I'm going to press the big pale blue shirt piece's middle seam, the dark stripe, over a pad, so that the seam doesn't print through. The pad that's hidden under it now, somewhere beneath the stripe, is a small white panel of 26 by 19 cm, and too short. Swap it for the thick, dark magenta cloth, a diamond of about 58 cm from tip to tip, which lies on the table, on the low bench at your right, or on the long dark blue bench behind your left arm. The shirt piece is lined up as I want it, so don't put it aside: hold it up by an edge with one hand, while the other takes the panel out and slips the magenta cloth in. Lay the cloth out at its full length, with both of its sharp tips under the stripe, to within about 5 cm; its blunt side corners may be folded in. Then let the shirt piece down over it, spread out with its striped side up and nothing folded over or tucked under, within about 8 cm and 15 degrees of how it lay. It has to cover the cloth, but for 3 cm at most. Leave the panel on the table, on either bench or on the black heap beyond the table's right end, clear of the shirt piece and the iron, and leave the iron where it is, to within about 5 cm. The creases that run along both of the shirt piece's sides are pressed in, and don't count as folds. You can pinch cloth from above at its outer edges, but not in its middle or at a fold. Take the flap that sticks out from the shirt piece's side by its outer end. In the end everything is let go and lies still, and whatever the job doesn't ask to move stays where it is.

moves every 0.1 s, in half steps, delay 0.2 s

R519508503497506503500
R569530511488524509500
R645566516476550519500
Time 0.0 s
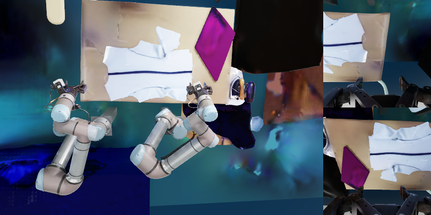C601 R588820238500587549400500501088 L404821242500587549400499502087

R725608514463580526500
R698596509467570523500
R744630495459590525500
R683600490470568518500
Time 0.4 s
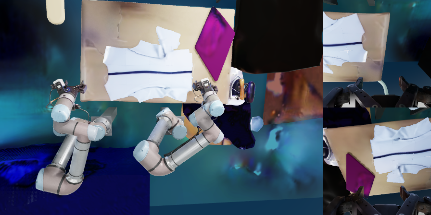C601 R598825240502590543401495514088 L404821242500587549400499502087

R724636471462584522500
R671606473471564516500
R704640452464578520500
R716660432459586519500
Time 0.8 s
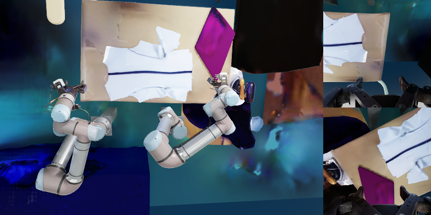C601 R628842239504597526414490550088 L404821242500587549400499502087

R675632441467570515500
R663632433468568512500
R624606443475554508500
R586576457483538506500
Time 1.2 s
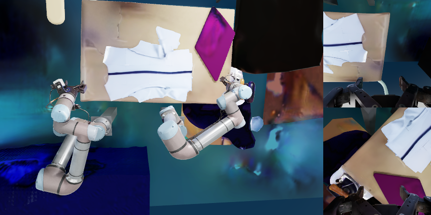C601 R651858233502600510435494576088 L404821242500587549400499502087

R555548471489524505500
R531526484494512501500
R516512492496506501500
R510504498
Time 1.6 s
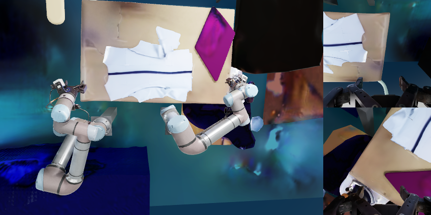C601 R663869227500600501450499587088 L404821242500587549400499502087

R506500499
hold
hold
hold
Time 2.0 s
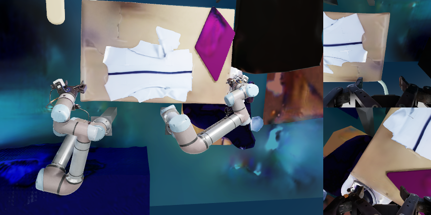C601 R664870227500600500452500588088 L404821242500587549400499502087

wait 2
L512506507498504500500
L546522525495514503500
L599550549489532505500
L666584569484552508500
L737624577476572512500
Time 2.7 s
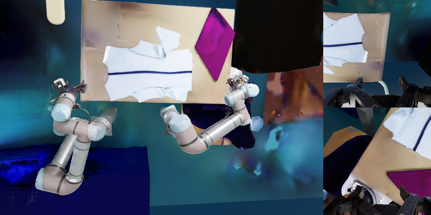C601 R665870227500600500452500588088 L406822243501588548400498504087

L704606561480560511500
L754634546477574514500
L690604525485556512500
L745638505479572516500
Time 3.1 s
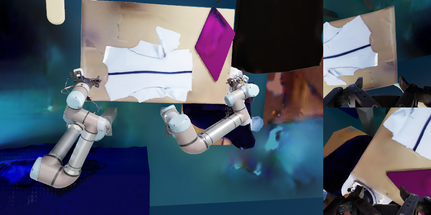C601 R665870227500600500452500588088 L429833252508591540404496528087

L689608497485556512500
L748646467479574516500
L692616467485556512500
L742656429482574517500
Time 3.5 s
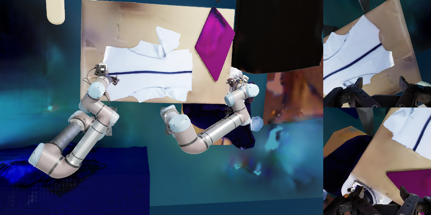C601 R664870227500600500452500588088 L455848254512595530416494553087

L684622438485558514500
L725658395482574519500
L670622413487556514500
L696656369484570519500
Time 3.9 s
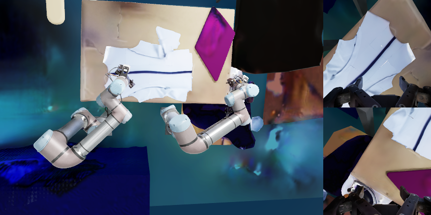C601 R664870227500600500452500588088 L482864248513597520434494575087

L644620395487554514500
L662648357486566518500
L658662329485572520500
L625632358488558518500
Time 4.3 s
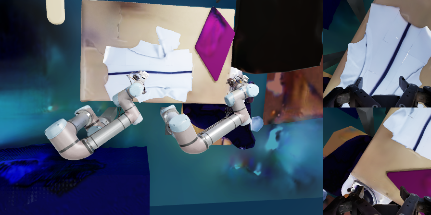C601 R664870227500600500452500588088 L504880235510599511456495590087

L613634347488558518500
L590618359489552515500
L569598381493542512500
L546568416494530510500
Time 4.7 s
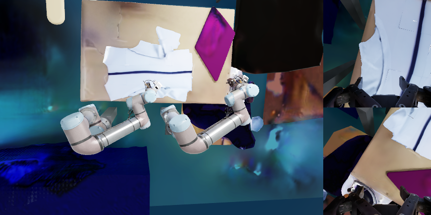C601 R664870227500600500452500588088 L520897218504600503481498598087

L526542448497518505500
L513524472499510502500
L505512486
L502506493
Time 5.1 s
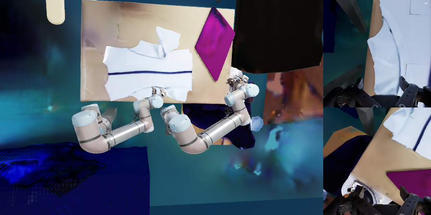C601 R664870227500600500452500588088 L527906206500600500495500600087

L501504496
hold
hold
hold
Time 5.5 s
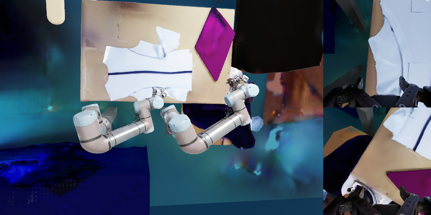C601 R664870227500600500452500588088 L528908205500600500497500600087

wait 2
L500510500500498500481
L500522498500498500481
L500534498500496500481
L501538496
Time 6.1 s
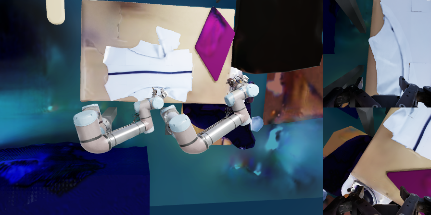C601 R664870227500600500452500588088 L528908205500600500497500600087

L501540496500496500463
L501538496500498500475
L501536496500498500475
L501534496500498500475
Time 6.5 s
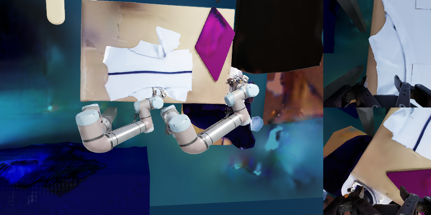C601 R664870227500600500452500588088 L528912204500600500495500600068

L501532496500498500483
L501528496
L499526496
L500520498
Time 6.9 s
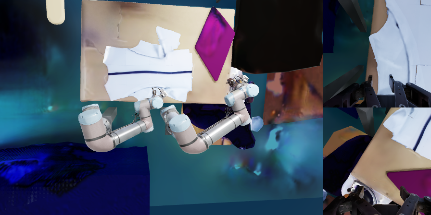C601 R664870227500600500452500588088 L528917204500600500495500600043

L500518498
L500516498
L500516498
L501516498
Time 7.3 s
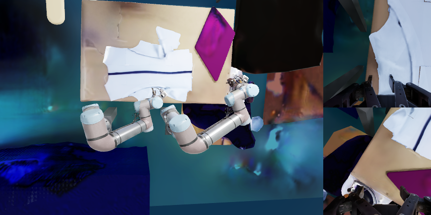C601 R664870227500600500452500588088 L528919203500600500494500600043

L502514500
L502514500
L500512500
L500510500
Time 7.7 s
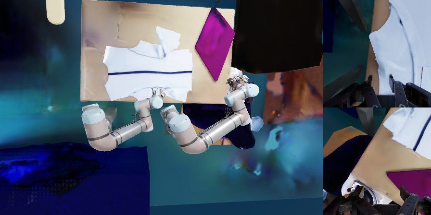C601 R664870227500600500452500588088 L528921203500600500494500600043

L500510500
L500508500
L500508500
L500508500
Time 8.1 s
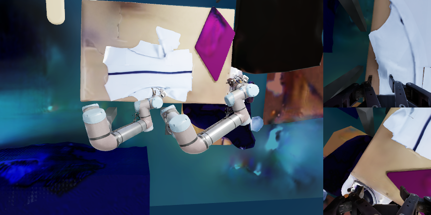C601 R664870227500600500452500588088 L528922203500600500494500600043

L500508500
L500508500
L500508500
L500508500
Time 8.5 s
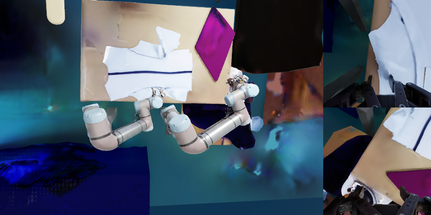C601 R664870227500600500452500588088 L528923203500600500494500600043

L500508500
L500508500
L500506500500498500460
L500504500500498500460
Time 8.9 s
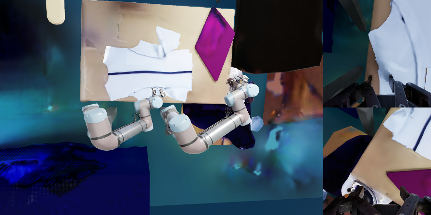C601 R664870227500600500452500588088 L528924203500600500494500600043

L500502500500498500460
hold
L500500500500500500465
L500500500500500500481
